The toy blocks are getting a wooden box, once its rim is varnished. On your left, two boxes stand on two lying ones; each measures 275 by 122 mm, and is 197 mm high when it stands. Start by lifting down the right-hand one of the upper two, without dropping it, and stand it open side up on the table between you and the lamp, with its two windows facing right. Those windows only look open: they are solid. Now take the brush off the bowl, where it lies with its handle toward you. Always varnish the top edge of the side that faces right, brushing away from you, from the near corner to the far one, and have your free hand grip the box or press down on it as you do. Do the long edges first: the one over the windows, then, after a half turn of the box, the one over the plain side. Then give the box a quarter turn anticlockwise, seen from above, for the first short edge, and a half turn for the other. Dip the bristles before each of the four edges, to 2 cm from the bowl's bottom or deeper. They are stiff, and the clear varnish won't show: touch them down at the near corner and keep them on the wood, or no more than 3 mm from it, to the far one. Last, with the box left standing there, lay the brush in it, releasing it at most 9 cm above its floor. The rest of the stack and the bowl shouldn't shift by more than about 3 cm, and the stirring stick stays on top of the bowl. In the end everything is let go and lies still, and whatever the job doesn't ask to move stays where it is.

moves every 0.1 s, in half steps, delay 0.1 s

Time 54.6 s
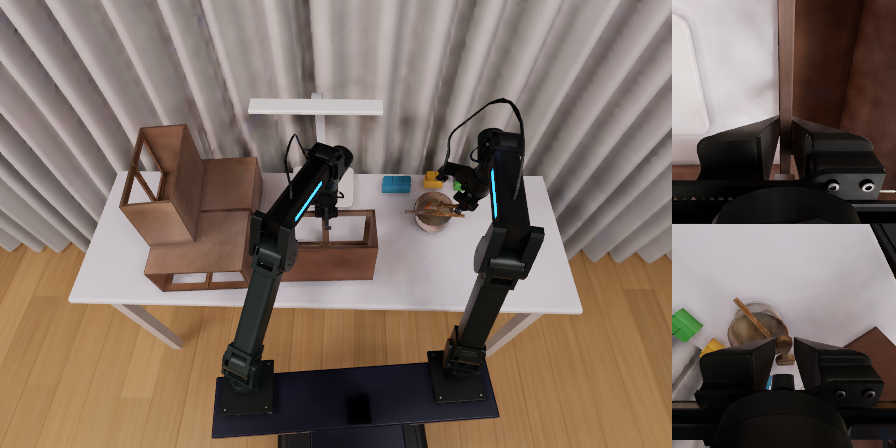C559 R575720396493599508433501426016 L485738399493600500504501400006

R447458425502510506490 L487478487500498506495
R447456421500512506490 L487480487500500506495
R447458421500512508490 L489480487500500506495
R447460421500512506490 L489482487498500506495
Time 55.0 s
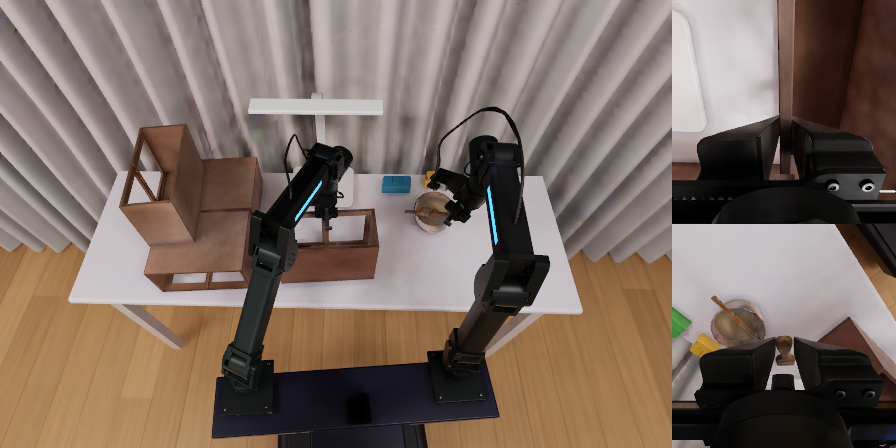C559 R566711383492599511429502429016 L485738399493600501506501400006

R443464422500512506490 L489486487498500506495
R441466424498512504490 L495492488
R436474426498514504490 L498502492
R434482428496516502490 L498512492
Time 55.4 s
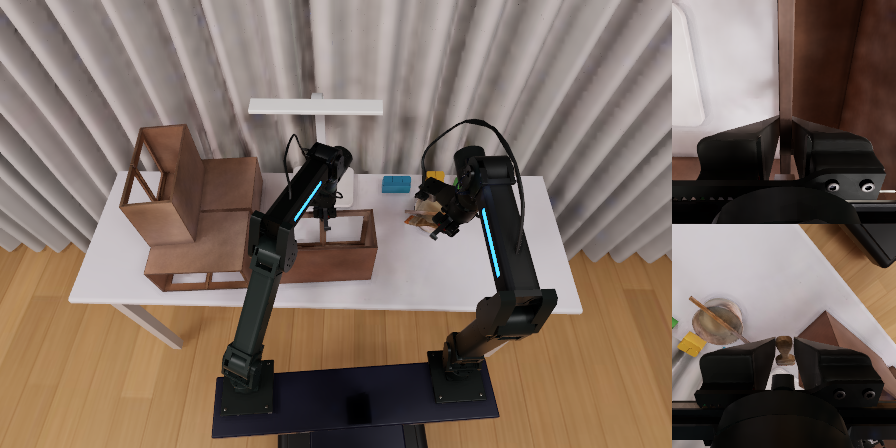C559 R555704370490599513426501433016 L483737398491600500506501400006

R430490434496518500490 L498520494
R428496437496518498490 L500526496
R435510448496516498490 L502518496
R444522458498516498490 L502516498
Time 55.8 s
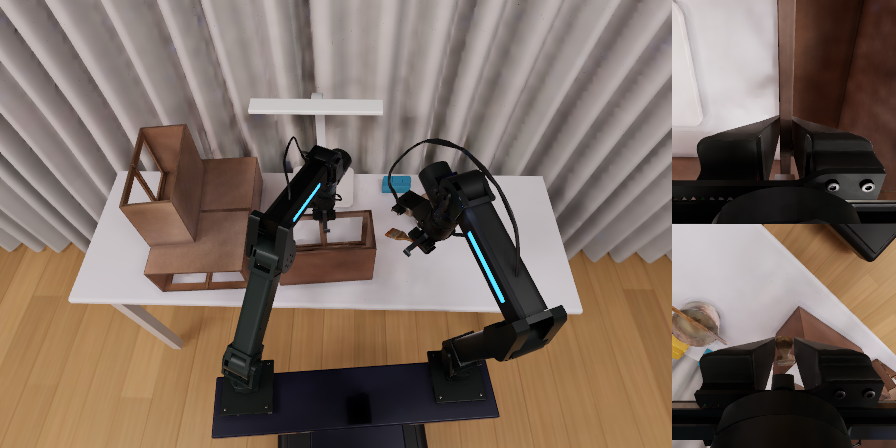C559 R540702358490599512422500438016 L483739398491600501507502400006

R463528478500512498490 L504516498
R477526491502508500490 L504516498
R492516498502506500490 L502516498
R498506500 L502516498
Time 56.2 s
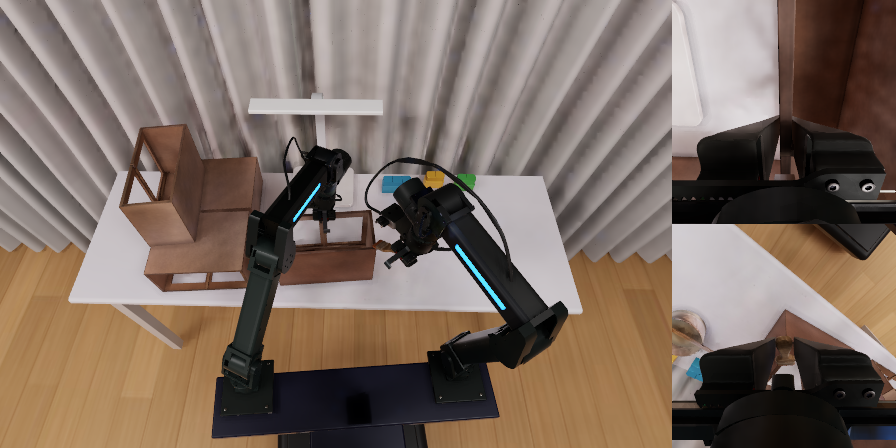C559 R533707353491599511419499441016 L483739398491600501507502400006

L504514498
L502514498
L502514498
L504512498
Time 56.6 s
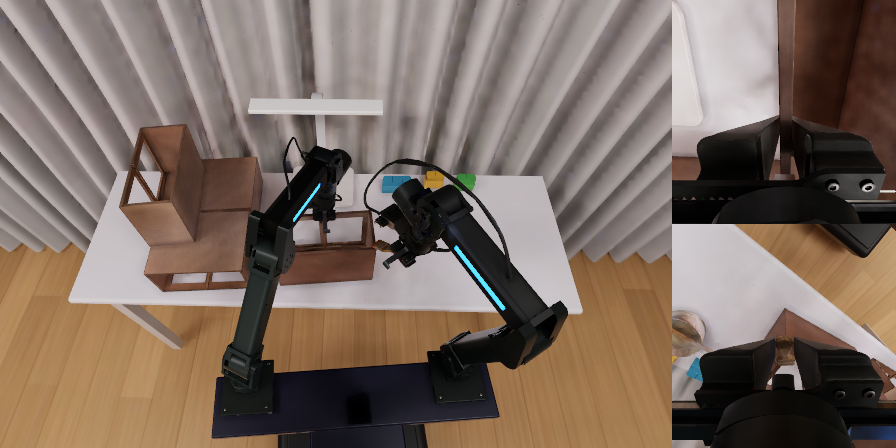C559 R533707354491599512418499442016 L483739398491600501507502400006

L504512498
L502512498
L502512498
L502512498
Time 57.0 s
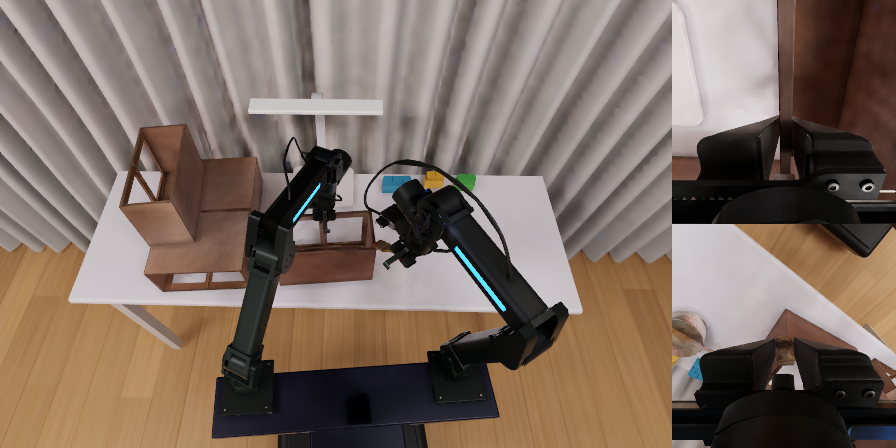C559 R533707354491599512418500443016 L483739398491600501507502400006

L504512498
L504512498
L502512498
R500510496 L502512498
R498522492500498500490 L502512500
R498522494 L502512500
R498516502 L504512498
R497508514 L504512498
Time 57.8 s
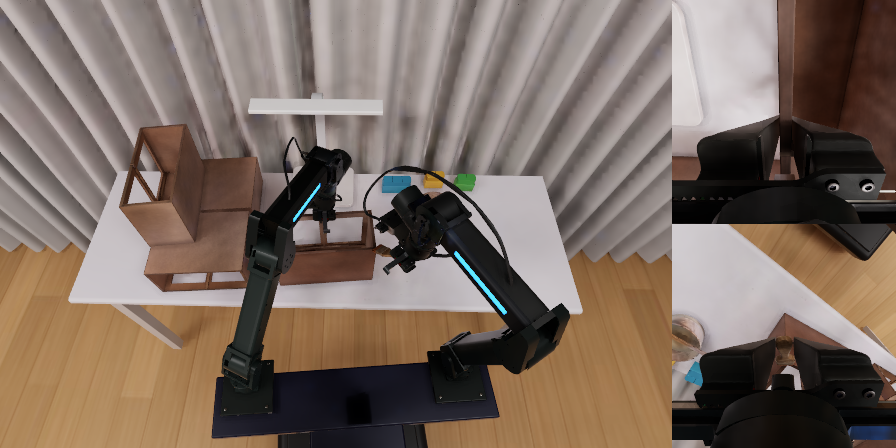C559 R533711352491599512419500442016 L483739398491600501507502400006

R495504524500504500490 L502512498
R494502538500506498490 L502512498
R491502548500508500490 L504512498
R493502554500508500490 L502512498
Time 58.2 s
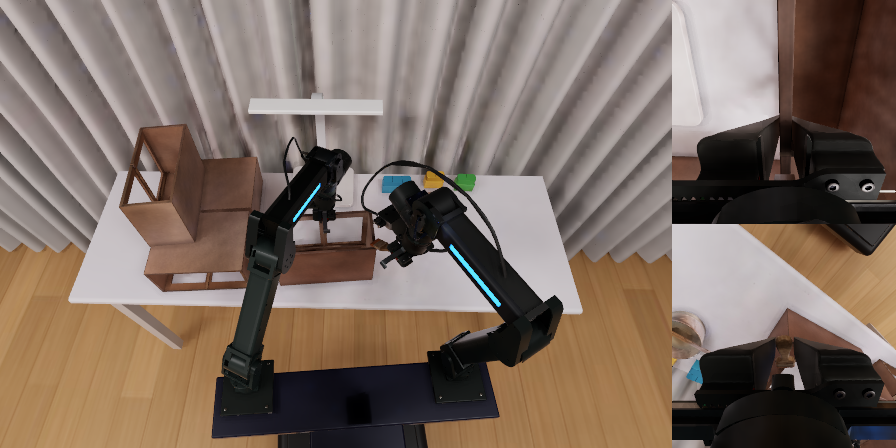C559 R532711357492599512417500444016 L483739398491600501507502400006

R491500554500508500490 L502512498
R491500554500508500490 L504512498
R493500554500508500490 L502512498
R493500554500508500490 L502512498
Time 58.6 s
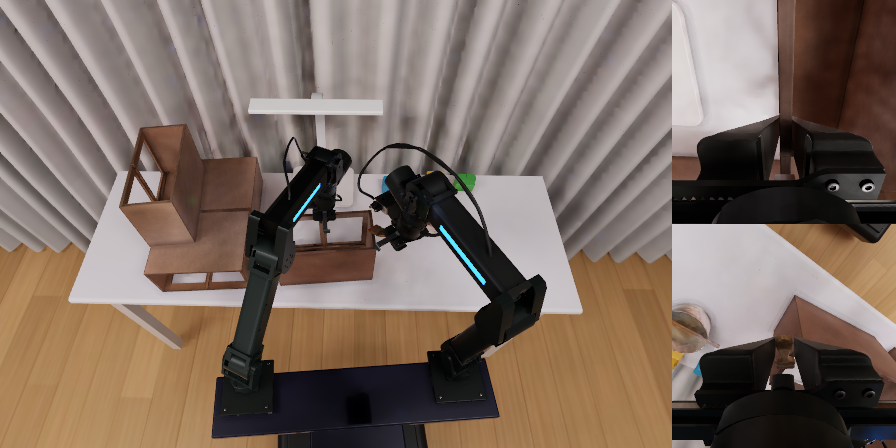C559 R530712367492599512415500448016 L483739398491600501507502400006

R493502554500508500490 L504512498
R493502550500506500490 L504512498
R495502546 L502512498
R498490534502504500490 L502512498
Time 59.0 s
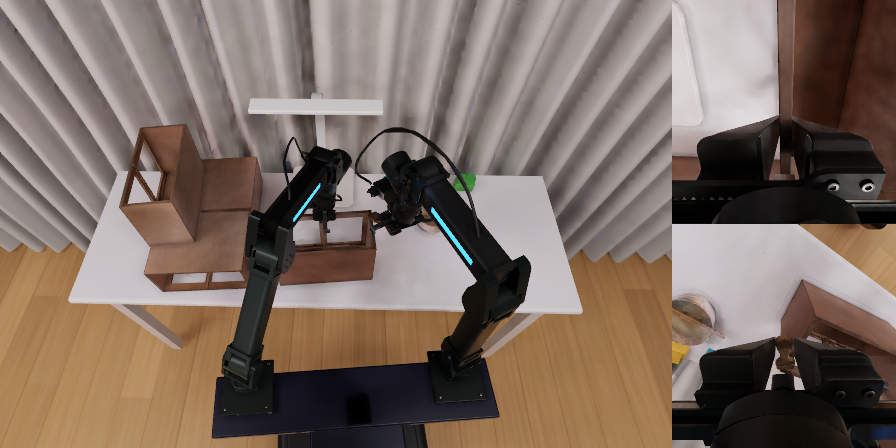C559 R529712377493599513412500452016 L483739398491600501507502400006

R499476524504502502490 L504512498
R509466509508500504490 L504512498
R518462501510500507490 L502512498
R514474497506498504490 L502512498
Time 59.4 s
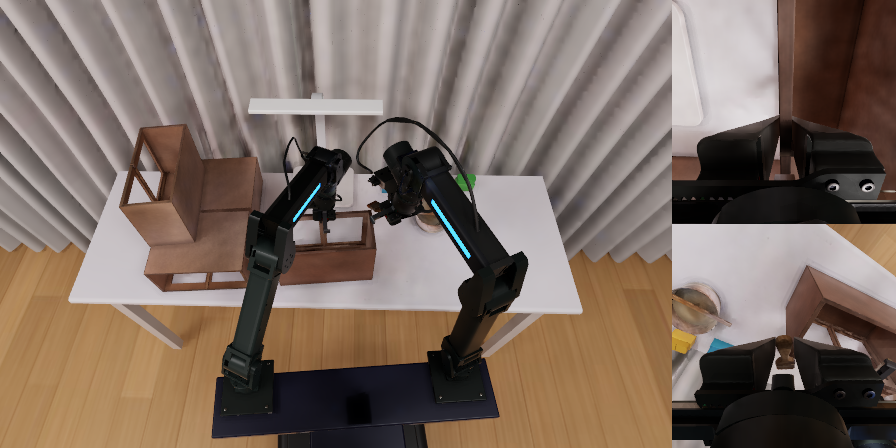C559 R529707381491598517411501454016 L483739398491600501507502400006

R504490498 L502512498
L502512498
L502512498
L504512498
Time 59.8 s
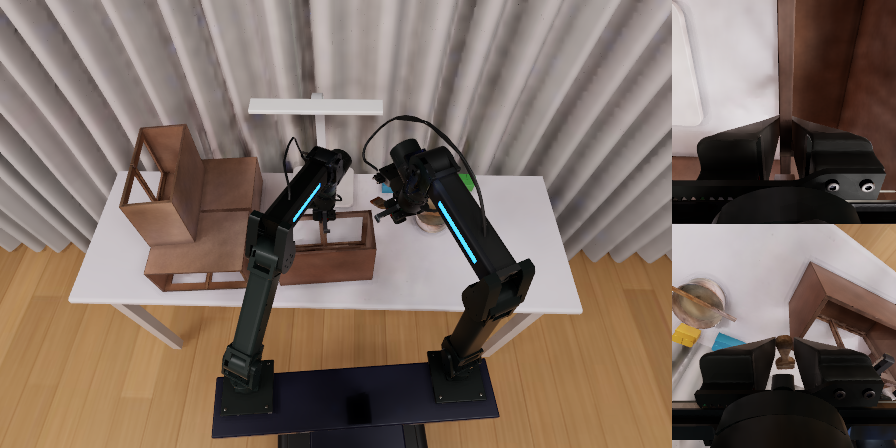C559 R531705380491598520412501453016 L483739398491600501507502400006

L502512498
L502512498
L504512498
L504512498
L502512498
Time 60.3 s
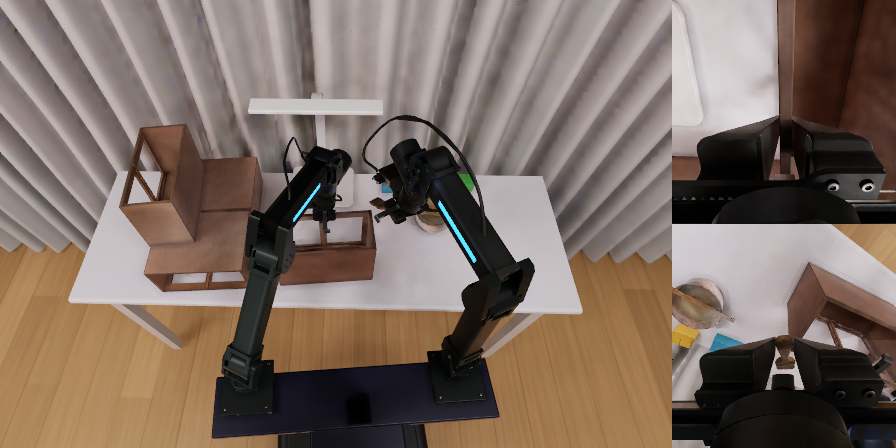C559 R531705380490598519412500453016 L483739398491600501507502400006

L502512498
L504512498
L502512498
L504512498498502500530
L502512498498502500530
L502508500498500500523
L502490502502500498505
L502490502
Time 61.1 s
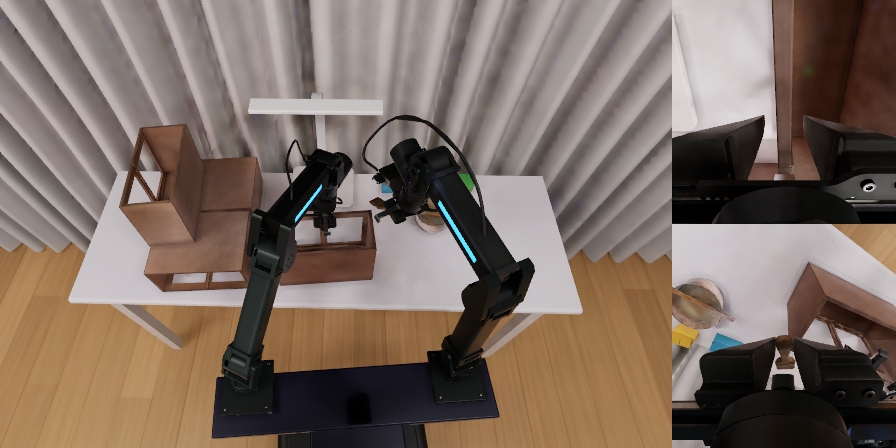C559 R531705380490598519412500453016 L483742397490600499506500400034

L500494500
L500494500
R498500500500494500490 L500496500
R498498498500488498490
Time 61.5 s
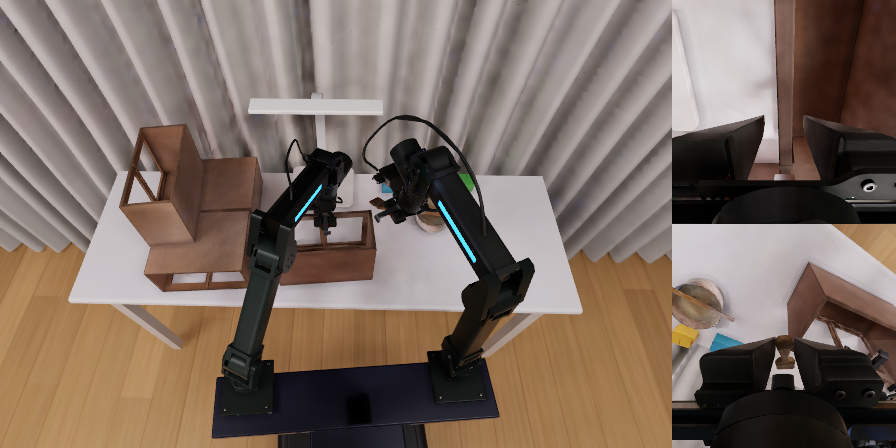C559 R531705380490598519412500452016 L483741398491600500506500400034

R496498498498476498490 L490484499
R496500496496468498490 L482472499
R494502494496460498490 L464446498
R494500494496458496490 L452430497
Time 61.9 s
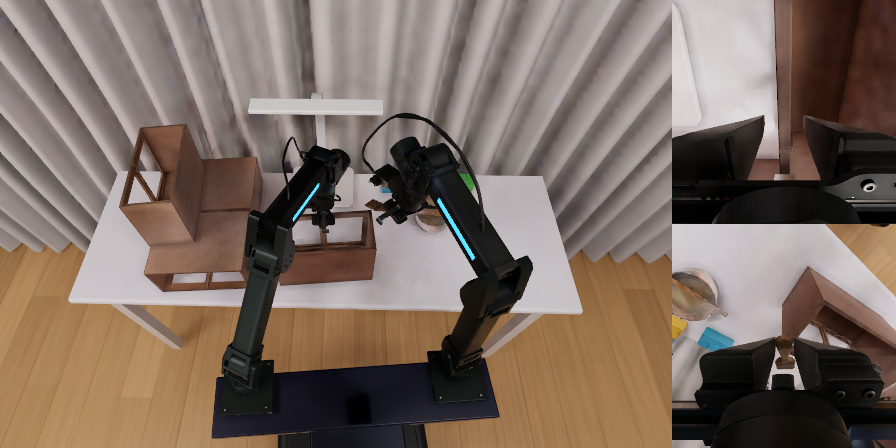C559 R530705380488598516420500440016 L481737398491600500506501400034

R494498494496456496490 L433428486498502502500
R494500494496456496490 L421434475498506502500
R493502492496456498490 L408454464498510502500
R490502493496456498490 L402472458498514502500
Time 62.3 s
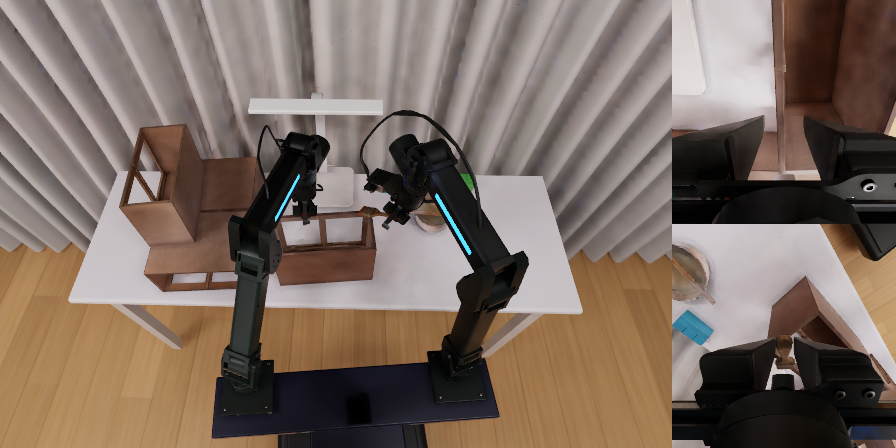C559 R529705379487599511438501421016 L469724395492600500505501400034

R482508499494456496490 L400480458500516502500
R476514503495456492490 L402480462502518500500
R463526508495456490490 L408480466502518500500
R459530513497458486490 L412482466502516502500
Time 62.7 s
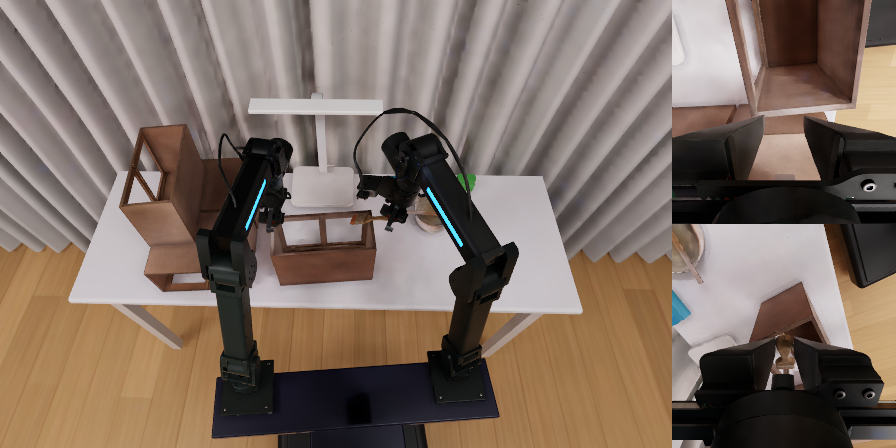C559 R525707379489599505461500408016 L451719386492600500496500400034

R455534519497458484490 L435486476502514502500
R455534519497458484490 L451490483502510502500
R451542519495460484490 L474498494502506502500
R447548517495460482490 L488502499
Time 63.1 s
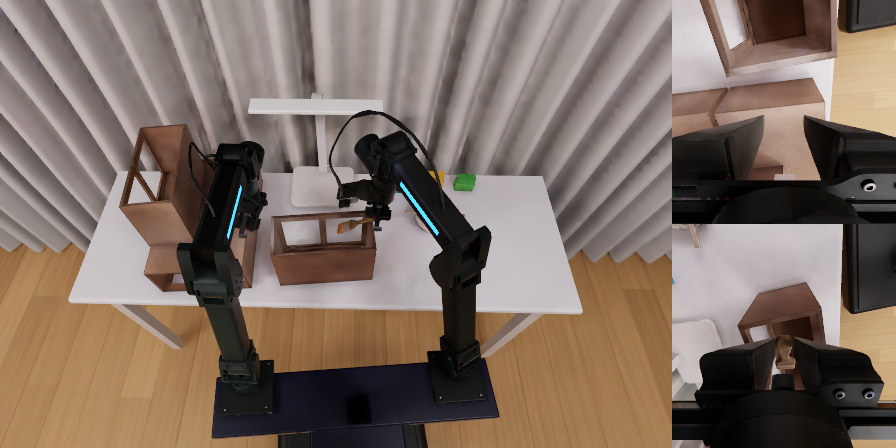C559 R516713384496600502487502401016 L440716381493600501490500401034

R435566510495470484490 L496502504
R428580502497478486490 L496500504
R426588495499490490490 L496500504
R426588495500496492490 L496500504
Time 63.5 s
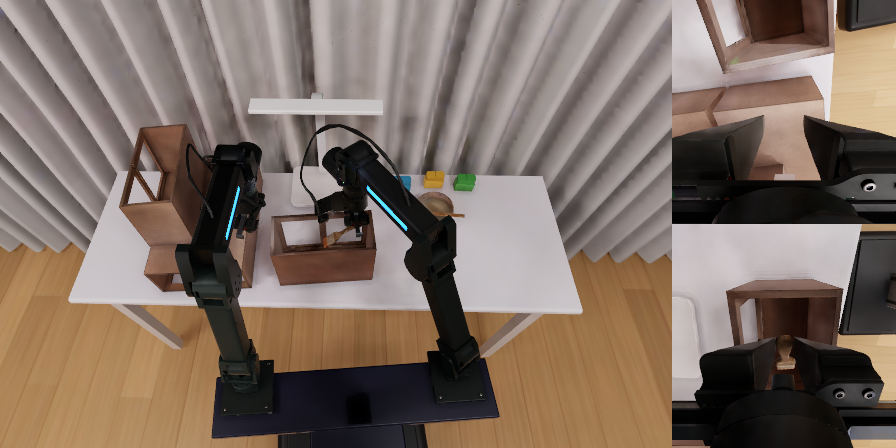C559 R503726385506600500506499400016 L439716381493600501489500401034

R450586495501502490490 L496500504
R470586496501502488490
R490570499501504490490
R498560500500502492490
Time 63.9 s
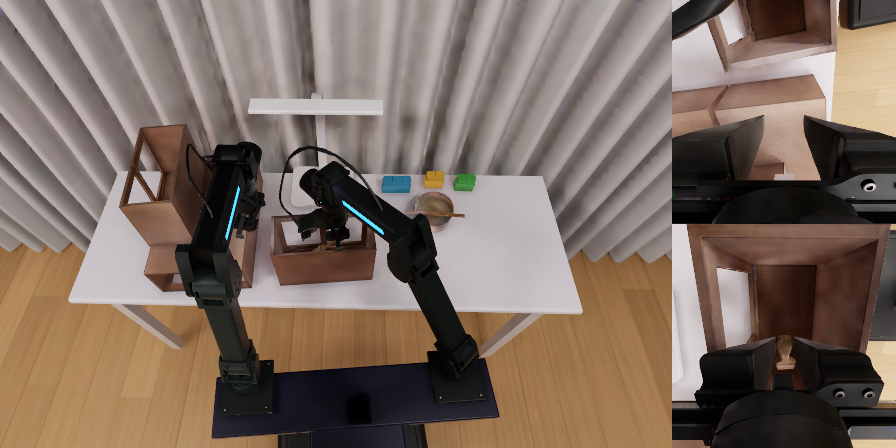C559 R494742384511599500507500400016 L439716381492600502489501401034

R500534498
R500516498
R500506496
R502504494
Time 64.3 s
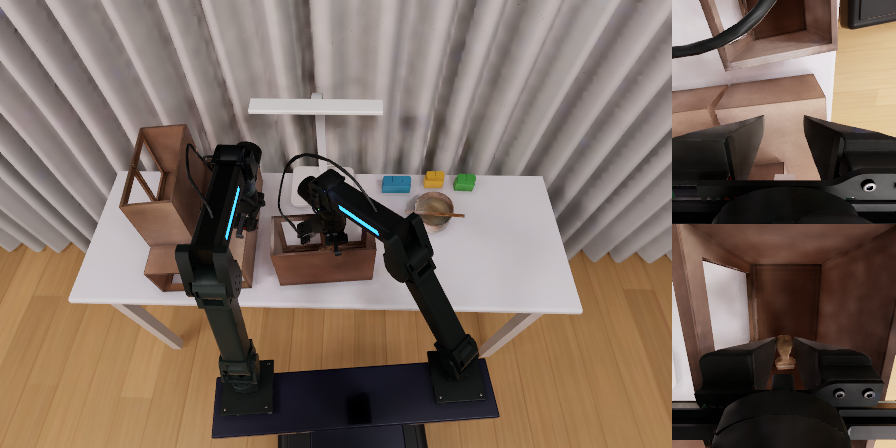C559 R494747385513599501507500400016 L438716381492600502489501401034

R502504496
R502504496
R502502496
hold
hold
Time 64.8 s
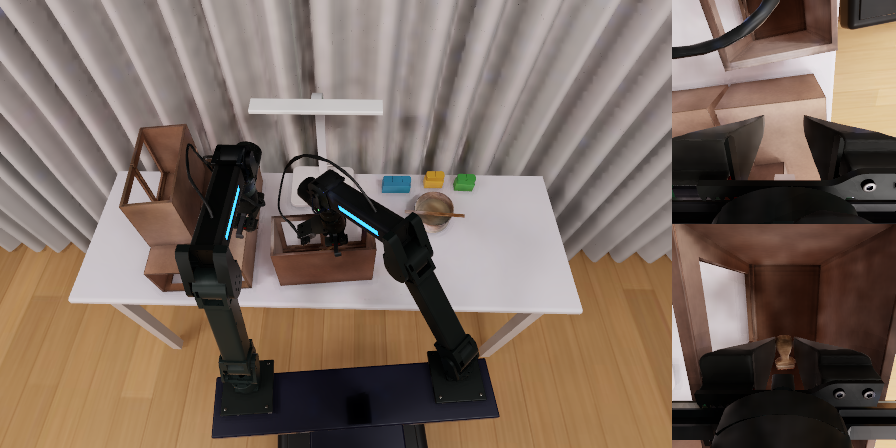C559 R494747384514599501506500400016 L438716381492600502489501401034

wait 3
R500500500500500500514
R500500500500500500512
R500500500500500500510
hold
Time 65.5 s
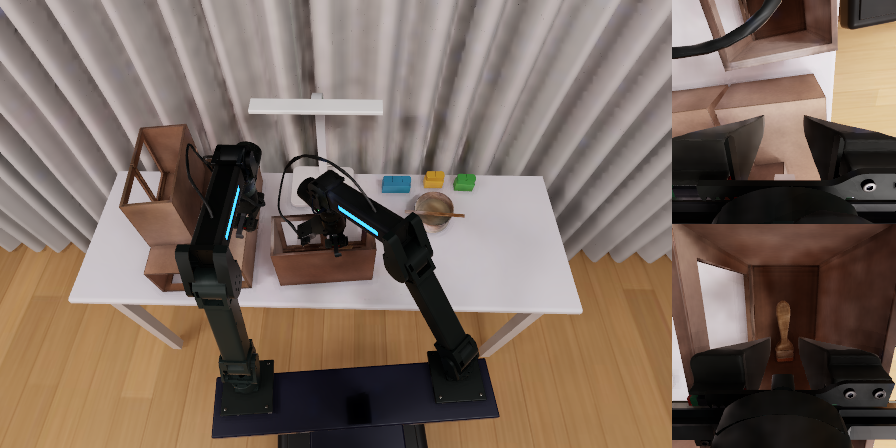C559 R494747384514599500506500400026 L438716381492600502489501401034

hold
hold
R502486500500500502500
R502472500500500506500
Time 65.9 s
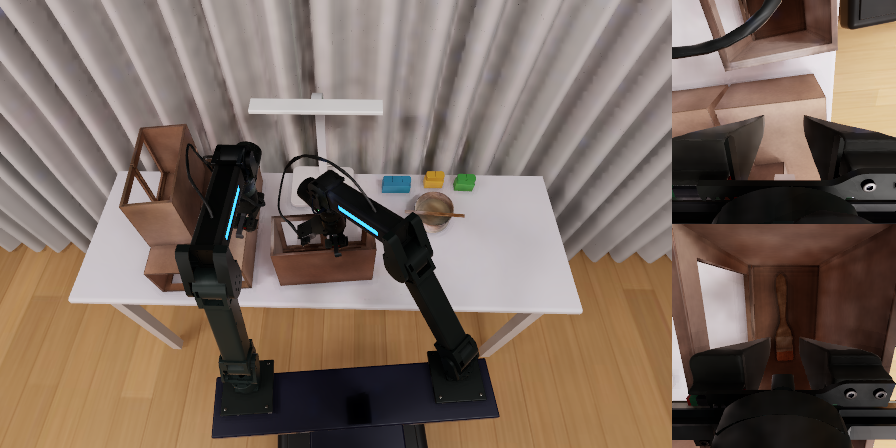C559 R494747384514599500506499400027 L438716381492600502489501401034

R506442502499500516500
R506418504501500524500
R512402503498500530500
R516398499498498532500
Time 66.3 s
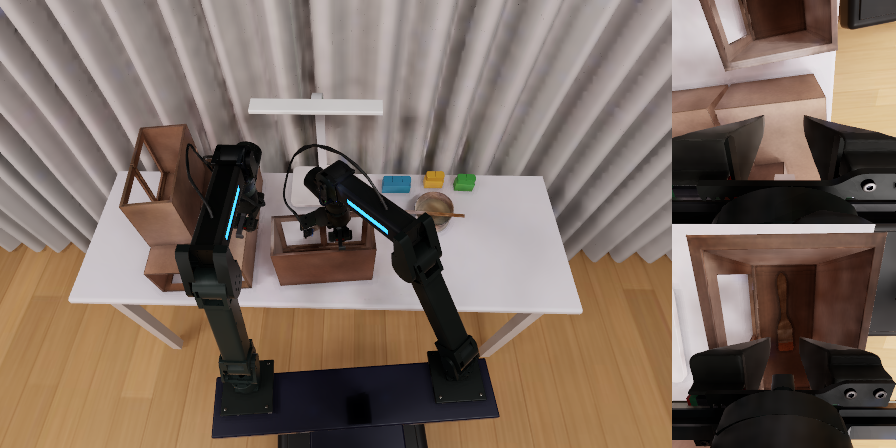C559 R496737384505600500505500400027 L438716381492600502489501401034

R522406499496498534500
R526412500498498534500
R520436499496498526500
R514452499499496520500
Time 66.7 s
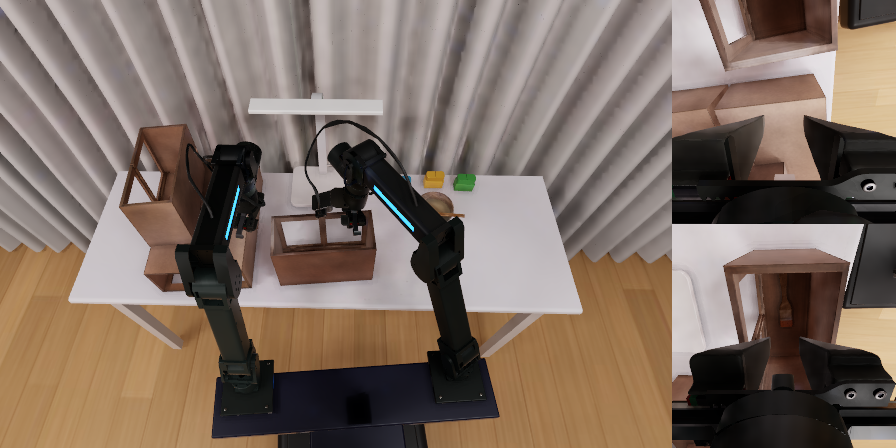C559 R501720385487599499504500400027 L438716381492600502489501401034

R504476496499496512500
R500486498500498508500
R496494498
R496494498
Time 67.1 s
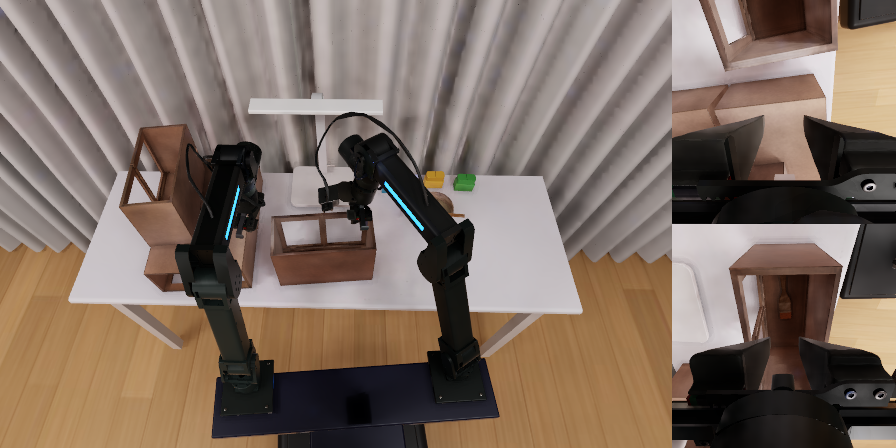C559 R502716385481598498505499400027 L438716381492600502489501401034

R496494500
R496496500
R496496502
hold
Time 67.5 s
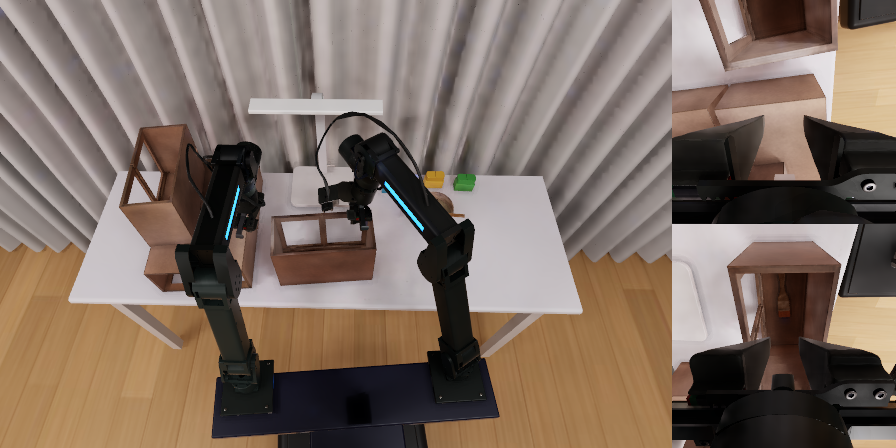C559 R502716385480598498505499400027 L438716381492600502489501401034

hold
hold
hold
hold
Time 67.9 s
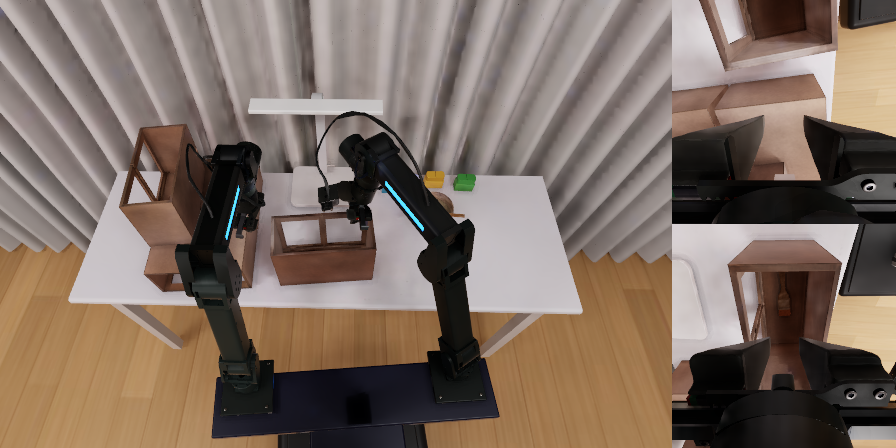C559 R502715385480598498506499400027 L438716381492600502489501401034

hold
hold
hold
hold
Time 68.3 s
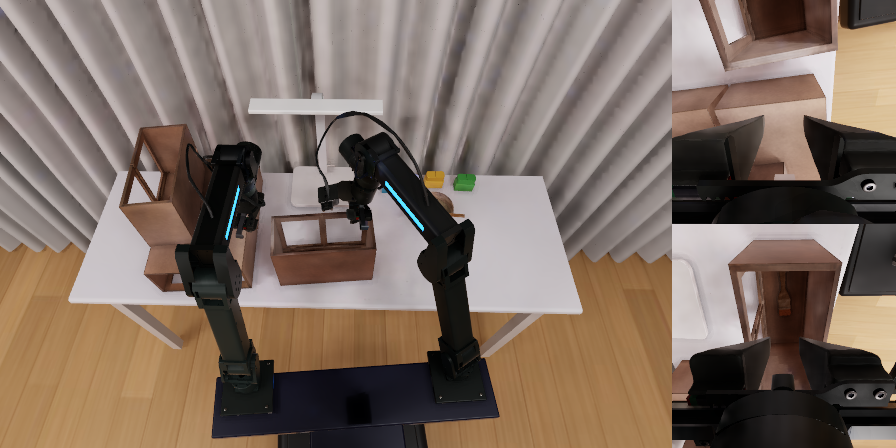C559 R501715385479598498506499400027 L438716381492600502489501401034

hold
hold
hold
hold
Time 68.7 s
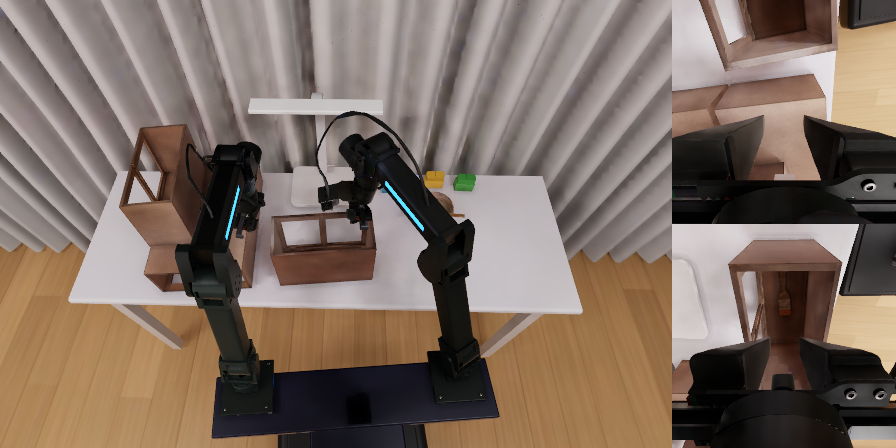C559 R501715385479598498506499400027 L438716381492600502489501401034

hold
hold
hold
hold
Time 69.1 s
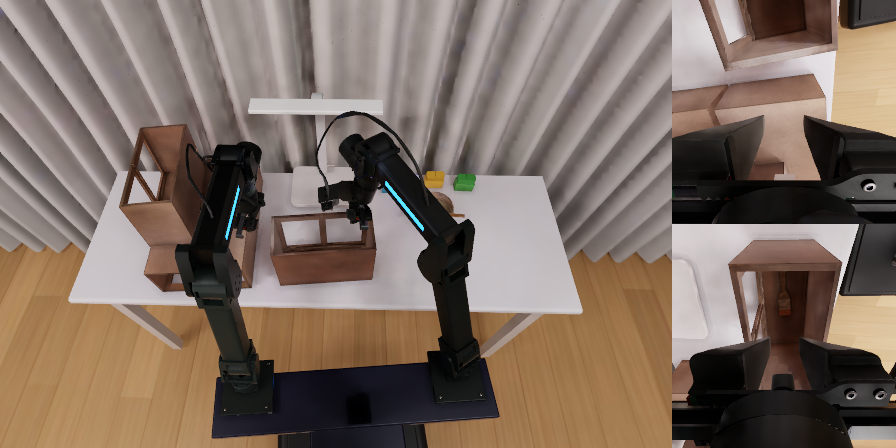C559 R501715385479598498506499400027 L438716381492600502489501401034

done
